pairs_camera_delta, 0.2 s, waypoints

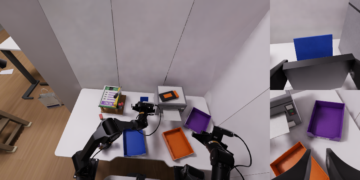R 384 244 711, 22 -9 97, 93 33 -18, 20. L 73 104 995, 14 -51 85, 99 13 -8, 81. Camera 972, 2 -62 -79

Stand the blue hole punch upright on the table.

R: rotation rx=-0.1 ry=-0.2 rz=+0.0 grip=+1 | L: position x=-2 y=-1 z=+0 rotation rx=+0.4 ry=-0.4 rz=-0.1 grip=-41
